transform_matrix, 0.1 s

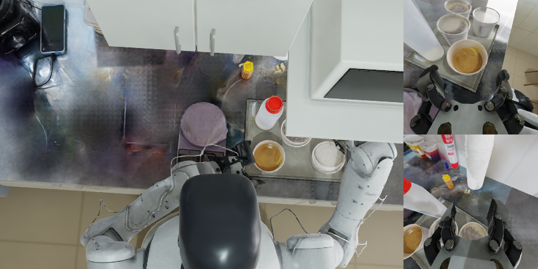R 469 -361 183, 84 38 -38, 42 -91 2, 74. L 283 -158 71, 24 -87 -43, -95 -30 8, 119. Camera 86 21 1624, 19 -1 -98, -5 -100 0
right matrix: 0.339 0.424 0.840 0.469 0.180 -0.905 0.385 -0.361 0.923 0.021 -0.384 0.183; gripper: 0.074
left matrix: 0.197 -0.952 0.236 0.283 -0.390 -0.296 -0.872 -0.158 0.900 0.079 -0.429 0.071; gripper: 0.119

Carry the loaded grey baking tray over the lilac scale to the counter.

right matrix: 0.406 0.512 0.757 0.482 0.273 -0.859 0.434 -0.392 0.872 0.030 -0.488 0.180; gripper: 0.038
left matrix: 0.289 -0.944 0.158 0.272 -0.433 -0.276 -0.858 -0.136 0.854 0.180 -0.489 0.089; gripper: 0.120
